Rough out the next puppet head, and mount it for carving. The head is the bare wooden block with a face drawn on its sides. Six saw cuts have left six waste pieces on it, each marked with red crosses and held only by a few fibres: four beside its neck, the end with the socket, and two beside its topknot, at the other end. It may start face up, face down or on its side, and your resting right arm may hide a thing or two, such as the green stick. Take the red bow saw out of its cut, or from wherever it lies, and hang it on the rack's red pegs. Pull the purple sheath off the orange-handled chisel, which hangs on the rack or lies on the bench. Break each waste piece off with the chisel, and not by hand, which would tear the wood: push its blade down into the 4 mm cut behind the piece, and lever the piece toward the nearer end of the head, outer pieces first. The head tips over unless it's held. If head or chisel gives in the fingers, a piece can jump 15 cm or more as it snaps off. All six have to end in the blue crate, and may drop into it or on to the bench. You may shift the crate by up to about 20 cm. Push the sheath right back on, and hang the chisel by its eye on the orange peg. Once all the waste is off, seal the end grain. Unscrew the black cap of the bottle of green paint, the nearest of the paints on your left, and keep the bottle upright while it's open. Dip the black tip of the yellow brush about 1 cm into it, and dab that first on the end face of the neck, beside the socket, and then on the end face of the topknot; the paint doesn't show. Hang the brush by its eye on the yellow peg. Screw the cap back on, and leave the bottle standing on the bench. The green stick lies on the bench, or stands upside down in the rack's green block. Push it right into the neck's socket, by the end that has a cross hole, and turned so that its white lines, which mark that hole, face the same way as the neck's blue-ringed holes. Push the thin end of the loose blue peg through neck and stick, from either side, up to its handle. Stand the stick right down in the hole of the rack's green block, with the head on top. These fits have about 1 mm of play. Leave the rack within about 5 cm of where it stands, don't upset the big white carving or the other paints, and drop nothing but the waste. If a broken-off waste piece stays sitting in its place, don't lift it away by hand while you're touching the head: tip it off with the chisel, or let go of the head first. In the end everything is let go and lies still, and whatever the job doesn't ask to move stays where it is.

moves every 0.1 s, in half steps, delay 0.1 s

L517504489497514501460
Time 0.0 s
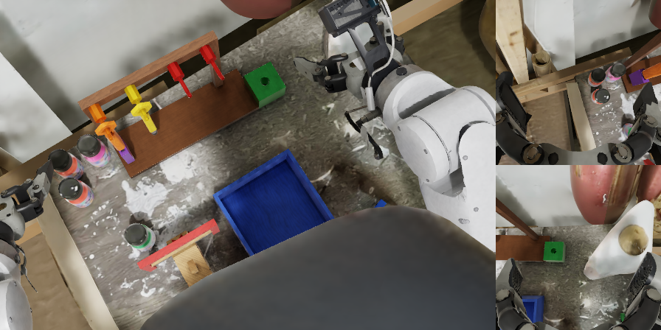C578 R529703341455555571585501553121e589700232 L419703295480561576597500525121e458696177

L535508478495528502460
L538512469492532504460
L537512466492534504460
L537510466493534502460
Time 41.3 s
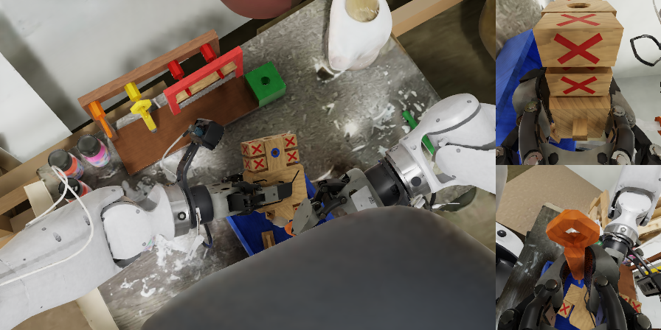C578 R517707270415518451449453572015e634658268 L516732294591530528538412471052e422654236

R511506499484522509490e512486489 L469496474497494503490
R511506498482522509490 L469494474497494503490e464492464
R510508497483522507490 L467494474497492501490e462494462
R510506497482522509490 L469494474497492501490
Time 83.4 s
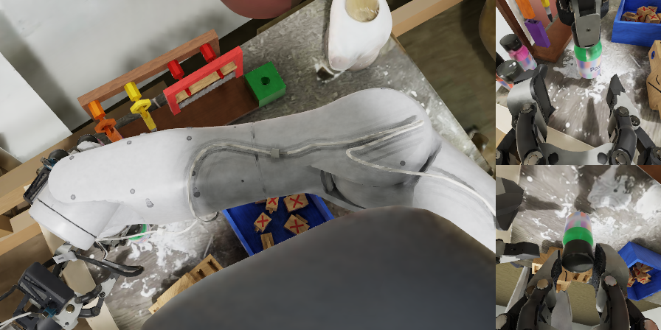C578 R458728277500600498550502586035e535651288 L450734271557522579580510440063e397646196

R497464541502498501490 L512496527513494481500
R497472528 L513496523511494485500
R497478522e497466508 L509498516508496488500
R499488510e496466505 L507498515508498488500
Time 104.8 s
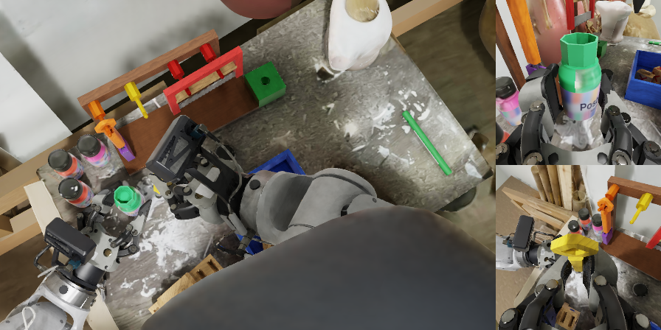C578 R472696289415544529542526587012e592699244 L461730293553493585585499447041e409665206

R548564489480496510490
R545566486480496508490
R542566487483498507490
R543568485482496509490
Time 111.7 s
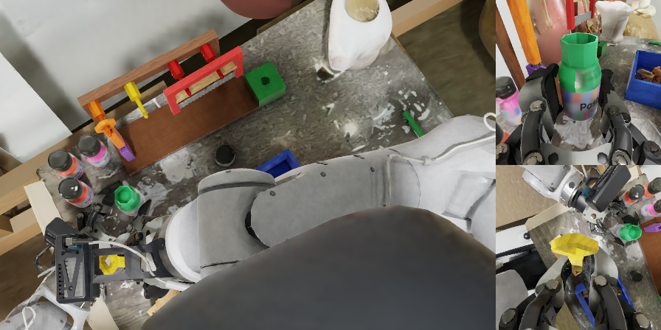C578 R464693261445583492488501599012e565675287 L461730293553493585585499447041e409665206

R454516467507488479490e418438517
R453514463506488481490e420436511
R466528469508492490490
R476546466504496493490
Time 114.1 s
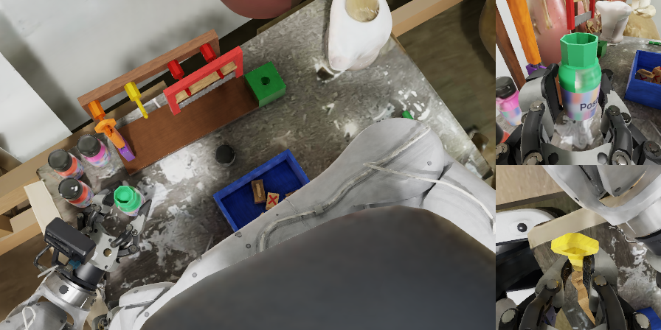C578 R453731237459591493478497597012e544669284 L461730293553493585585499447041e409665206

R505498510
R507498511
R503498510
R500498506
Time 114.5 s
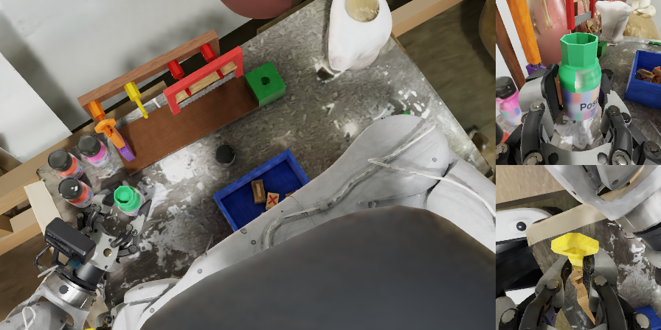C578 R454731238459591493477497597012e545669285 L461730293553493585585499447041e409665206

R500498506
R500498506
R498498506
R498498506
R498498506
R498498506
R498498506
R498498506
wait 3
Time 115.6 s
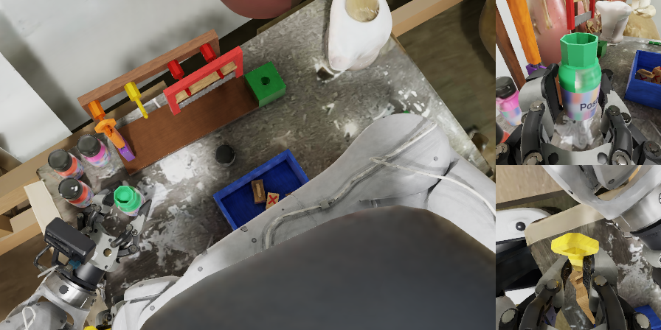C578 R454731239459591493477497597012e545669285 L461730293553493585585499447041e409665206

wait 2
R486502487
R470502471
R476472471496484492490
R492444480494470485490
R490416505496468486490
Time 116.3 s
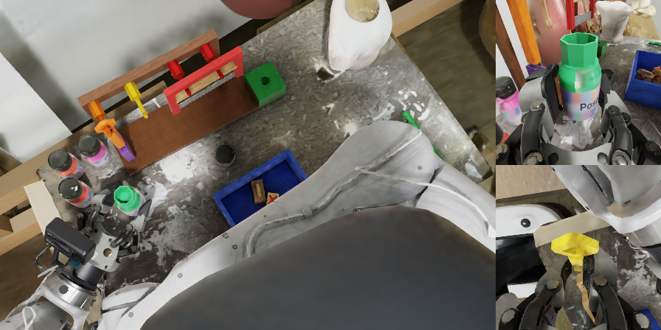C578 R452728235464593488470500595012e540666283 L461730293553493585585499447041e409665206

R491410508497466484490
R501400528499478491490
R511396542501490498490e502416543
R526412562504510508490e538420562
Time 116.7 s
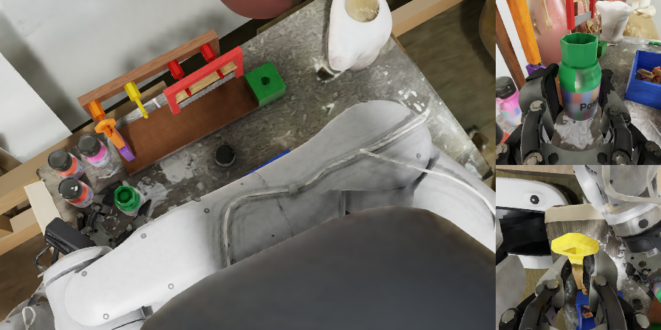C578 R453710237477595479452508588012e537656287 L461730293553493585585499447041e409665206

R532428581509526516490
R538448574507530515490
R535460565507528517490e570462543
R524476542504520512490e548458531
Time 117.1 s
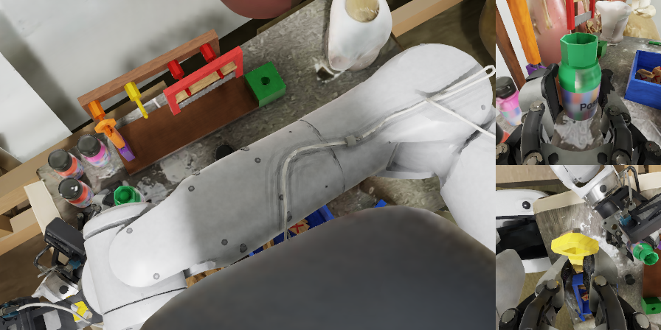C578 R458696251465593488468500595012e547646297 L461730293553493585585499447041e409665206

R527478545507520511490
R531472551506526515490
R526476541504520512490
R524476542504520512490e545474515
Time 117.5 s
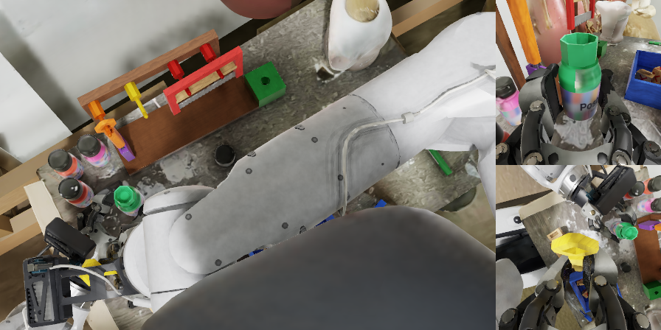C578 R463691260455589498484495599012e558640302 L461730293553493585585499447041e409665206

R528470550506526515490e554470516
R528478543505520510490
R526478541505522510490
R529470550506528515490
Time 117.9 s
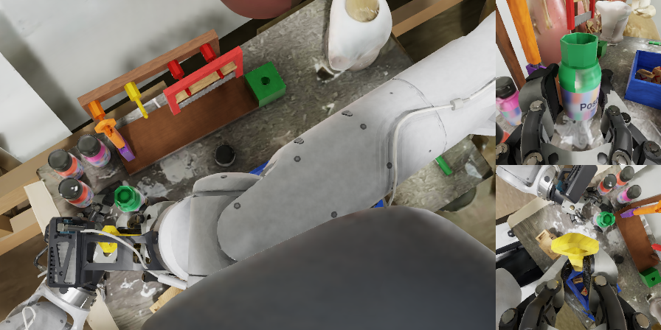C578 R468686269448585508501491600012e567637305 L461730293553493585585499447041e409665206

R523474539504520512490
R521482543504522512490
R524480555507530517490
R524494559506534519490
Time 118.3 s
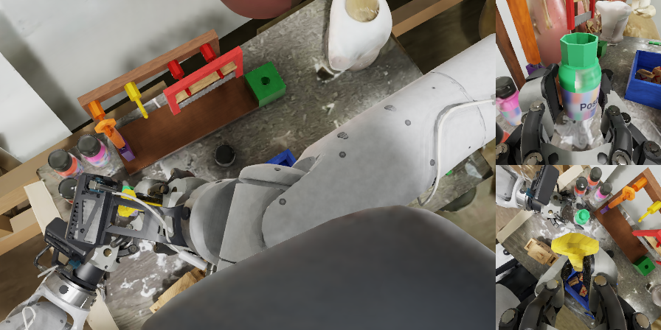C578 R472681279443579521520488597012e575637305 L461730293553493585585499447041e409665206

R521508556505534516490
R513534549505532516490
R503546546507532517490e512658458
R499572529497532514490e504668440
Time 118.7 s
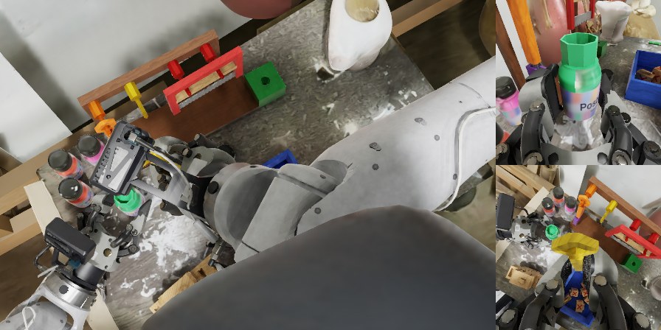C578 R475682292439568542545485588012e581646303 L461730293553493585585499447041e409665206

R492580523495530513490e499646430
R492574512494522511490
R490570511497520509490
R486568523502524511490
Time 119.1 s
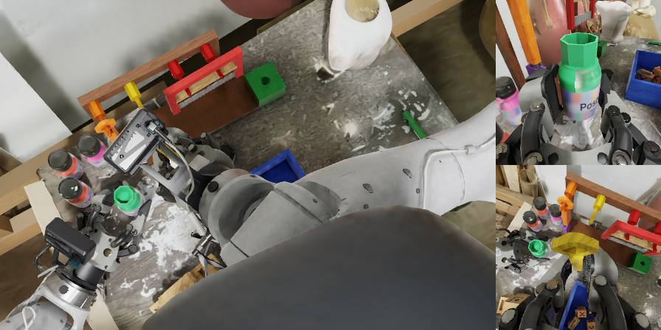C578 R473694299442561554562490578012e581672291 L461730293553493585585499447041e409665206

R486570516499522510490
R487570514498522512490
R487564519500522513490e489566414
R492562512497518508490
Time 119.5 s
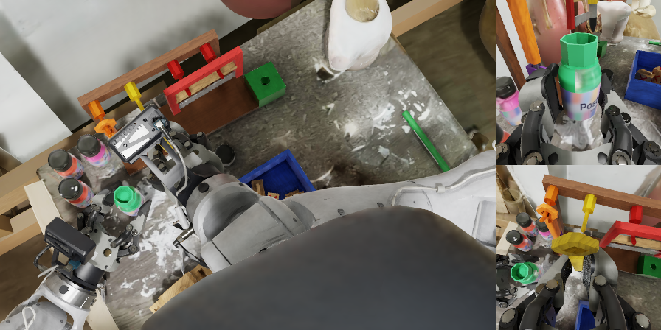C578 R470705306447553566575494566012e579686278 L461730293553493585585499447041e409665206

R491546508498514506490
R491534508500512506490e485534438
R494528506500510506490e486532436
R496528501497508503490
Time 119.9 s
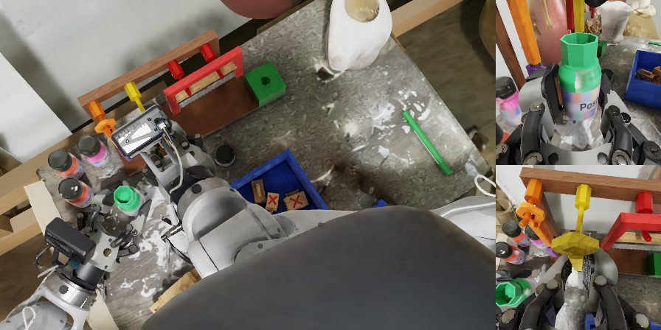C578 R468713309451550571581497558012e577694266 L461730293553493585585499447041e409665206

R496522501499506504490
R495516502501506504490e488518449
R497518503499506502490e486520442
R498520499497506503490
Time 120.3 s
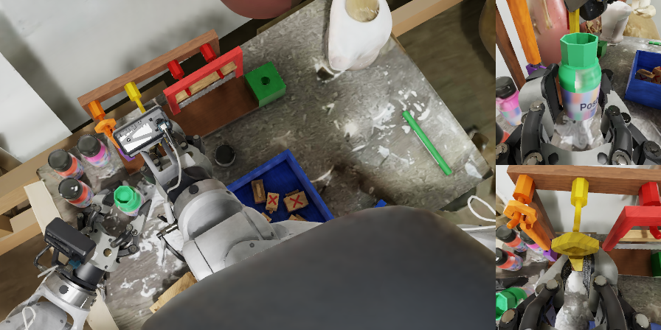C578 R467717310453548574584498555012e575697258 L461730293553493585585499447041e409665206

R497516501499506504490
R497512501e486510455
R499506497e488510460
R500506494
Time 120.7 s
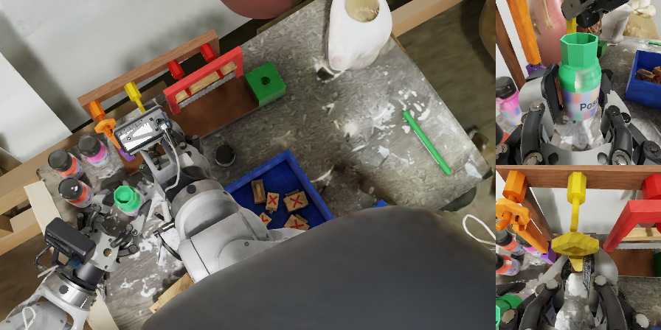C578 R467719311454548575585499553012e573699251 L461730293553493585585499447041e409665206

R499502496
hold
hold
R490502509498502499490
R485504520499504497490
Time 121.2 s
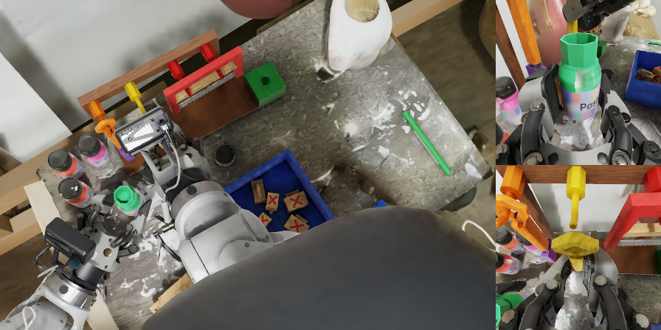C578 R467720311455549575585500552012e572699249 L461730293553493585585499447041e409665206

R489500515e473502474
R491502514e477504463
R490514509
R492512512
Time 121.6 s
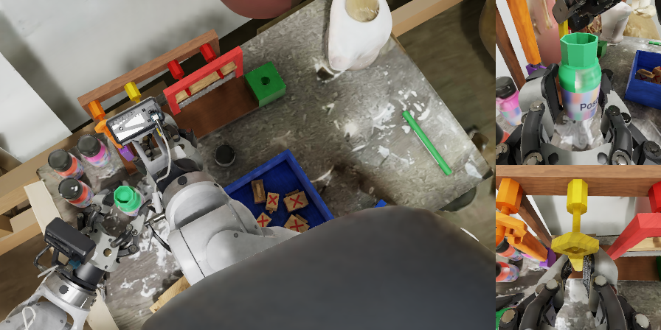C578 R464720315456549575586499551012e567699246 L461730293553493585585499447041e409665206

R492504510
R492500512e482500479
R491498514e481500476
R496504505
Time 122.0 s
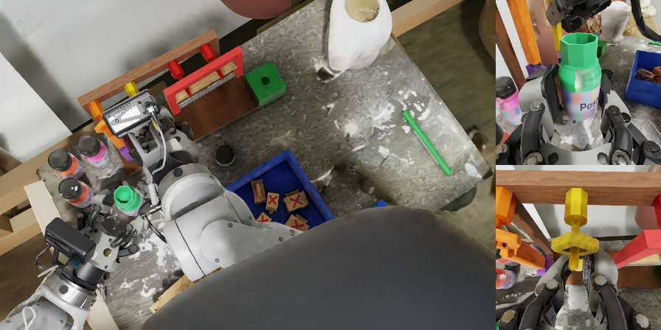C578 R463721318456549575586498551012e564699244 L461730293553493585585499447041e409665206

R497504503
R497506501
R497504501
Re496500488
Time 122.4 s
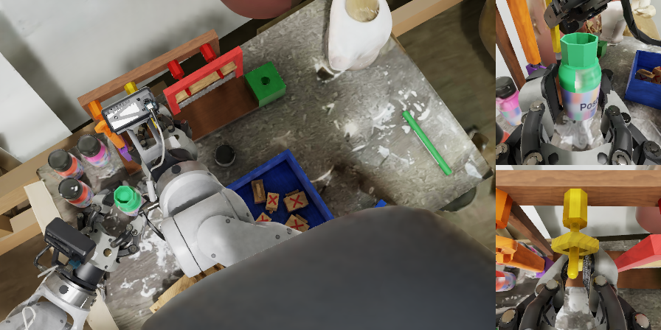C578 R462722318456549575586499551012e563699243 L461730293553493585585499447041e409665206

Re496500488
hold
hold
hold
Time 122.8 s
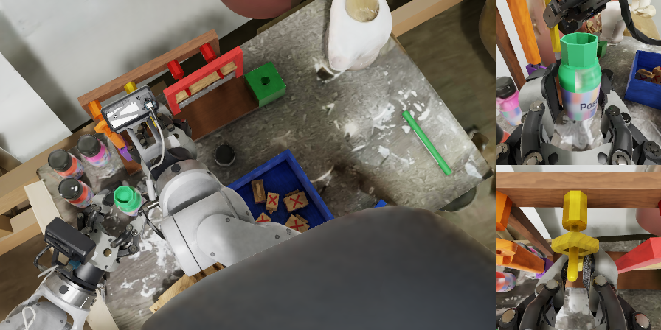C578 R462722319456549575586499551012e562699242 L461730293553493585585499447041e409665206

R501502498500500500514
R501502498500500500514
R500500500500500500511
hold
hold
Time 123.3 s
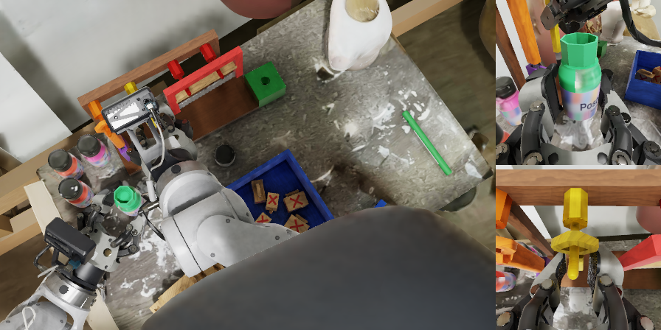C578 R462722318456549575586499551024e563699241 L461730293553493585585499447041e409665206

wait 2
R513500473
R528500448
R532510443496488492530
R532516456495476484530
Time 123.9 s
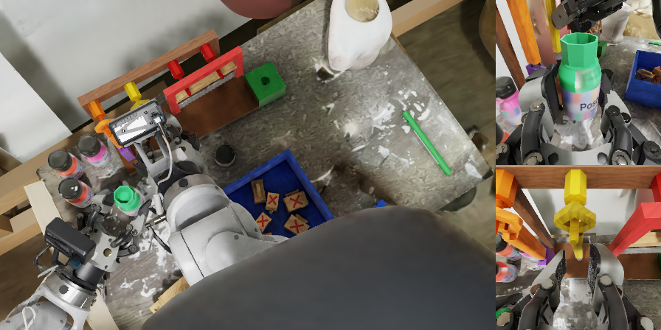C578 R465722313456550575586498552030e567700239 L461730293553493585585499447041e409665206

R529512478496472480518
R523514489494470479500e538500526
R520510496496470480500
R523508500496472480500
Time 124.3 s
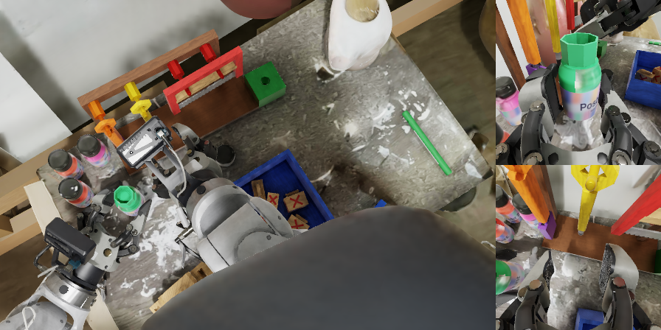C578 R470726307449560562572490569053e575701242 L461730293553493585585499447041e409665206

R523510501497470478500
R522508503497470478500
R522510503497470478500
R520510505497472478500
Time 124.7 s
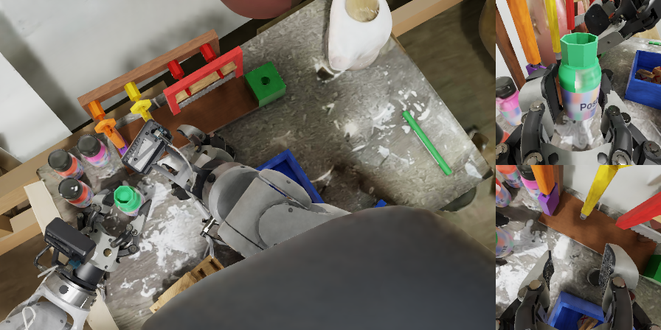C578 R474729305447570547551483584053e580699250 L461730293553493585585499447041e409665206

R521512507497472478500
R521514507495472477500
R522516510496472475500
R520514509498472476500
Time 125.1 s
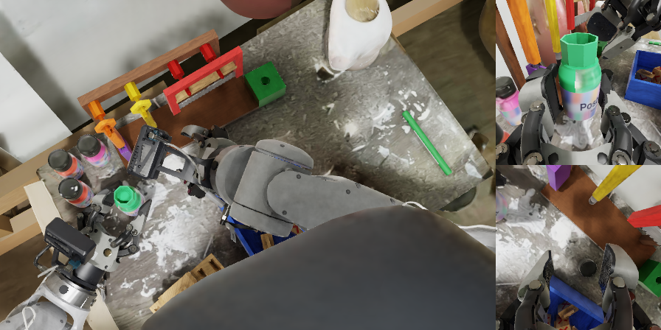C578 R478732305450581532528480594053e581697258 L461730293553493585585499447041e409665206

R520514509496472475500
R519516506496472475500e496474556
R517516512496472475500e495470559
R521518513496472475500
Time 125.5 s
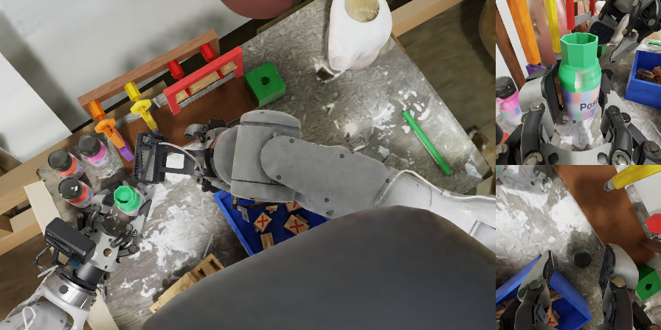C578 R482736305460589519504481598053e580693267 L461730293553493585585499447041e409665206

R520518515498472476500
R520520511496472473500
R518518508496472475500e481458555
R516516510496472475500e484452560
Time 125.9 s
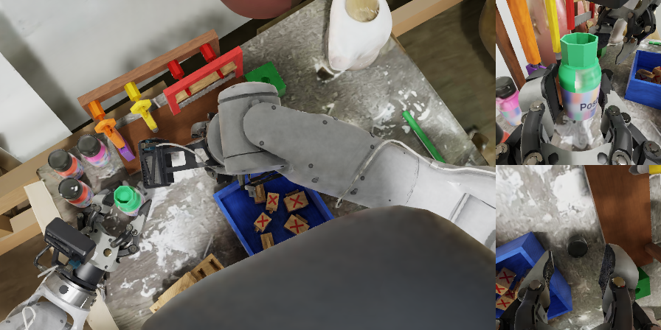C578 R487740306473596508480486597053e576688276 L461730293553493585585499447041e409665206

R515510518501484484500
R512508515501486485500
R511512504497482484500e484466535
R511512506497484484500e485460539
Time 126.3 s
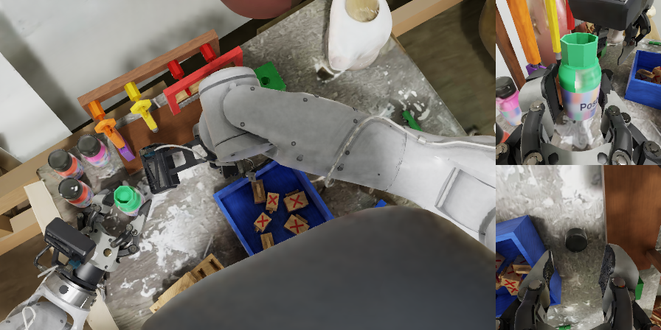C578 R490743307485599503465492593053e573681283 L461730293553493585585499447041e409665206

R511504512501490490500
R508504509501490492500
R508508503498486489500
R509510503498486487500e480462529
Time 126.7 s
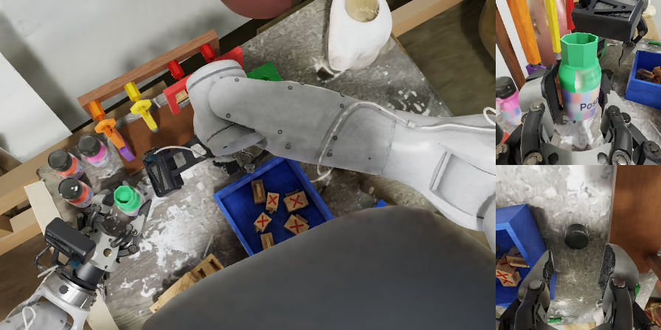C578 R491744309492600500456496590053e571676288 L461730293553493585585499447041e409665206

R509510505498486487500e480454533
R510504514503492491500
R504500508
hold
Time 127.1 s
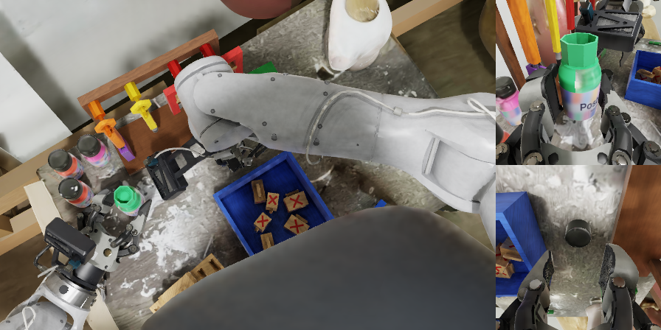C578 R493746309499600499450501586053e568671292 L461730293553493585585499447041e409665206

hold
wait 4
R500516500
R498534499
R501544496
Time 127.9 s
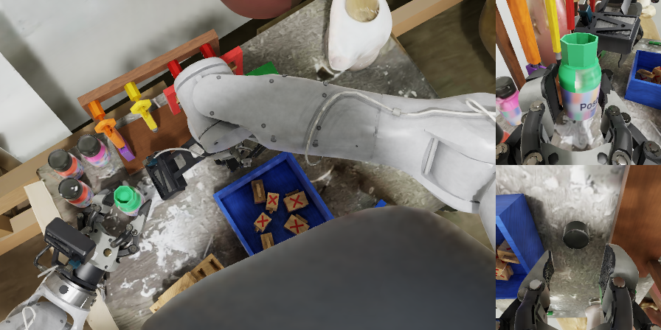C578 R492747310499600500450499586053e567671292 L461730293553493585585499447041e409665206

R501544492e487488506
R502532494e489480513
R504516506
R501506504500500500460
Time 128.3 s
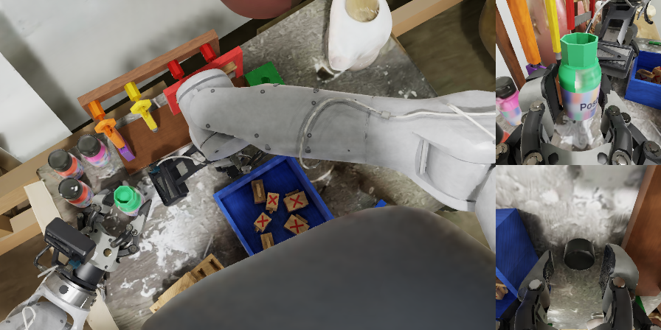C578 R493755309499600499449500586053e565670292 L461730293553493585585499447041e409665206

R500504500500500500460
R500502500500500500460
R501502498500500500467
R501502498498500499467
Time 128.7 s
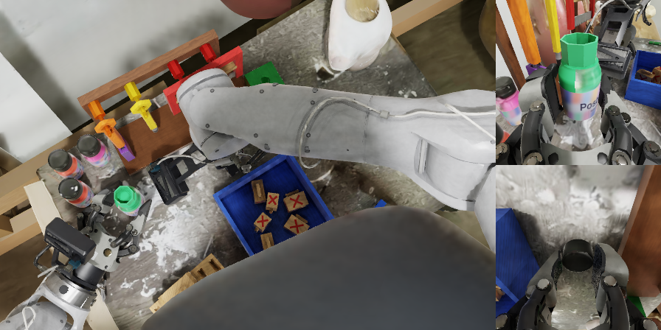C578 R492755309499600499449500586034e565670292 L461730293553493585585499447041e409665206

R501502498498500499467
R499472497
R498444495500498500490
R484430490502494501490e503454528
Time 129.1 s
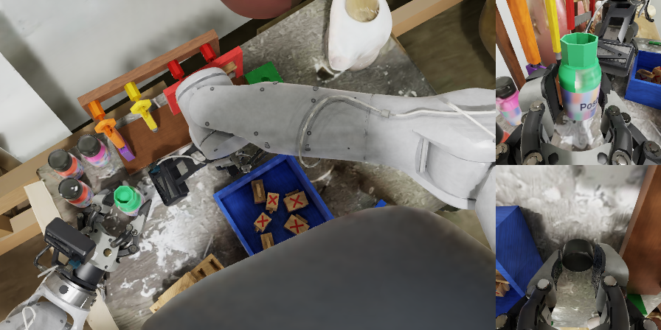C578 R493752308500600498449501586034e565668293 L461730293553493585585499447041e409665206

R479432482502490501490e492446529
R478434484504486501490
R475434479502486501490
R473436474500486500490
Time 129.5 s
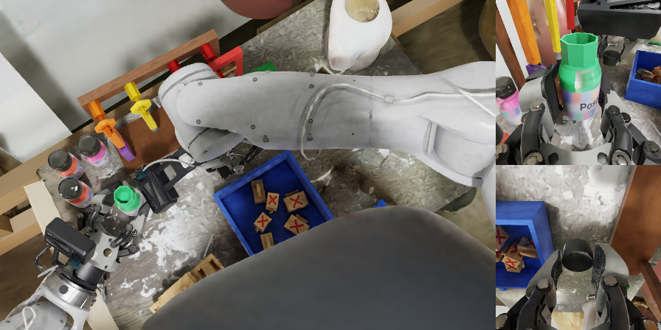C578 R489739304500600499444501583034e564660298 L461730293553493585585499447041e409665206

R467434472501486503490e475440519
R480460485501492503490e481440519
R482460492504490499490
R475452481503486499490
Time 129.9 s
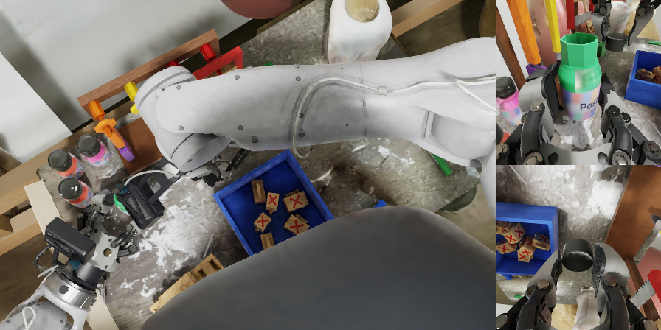C578 R484729300499600499438500578034e560651300 L461730293553493585585499447041e409665206

R460440469502484501490
R451446471502484501490e451438500
R445452471499482502490e444432496
R448454480504482499490
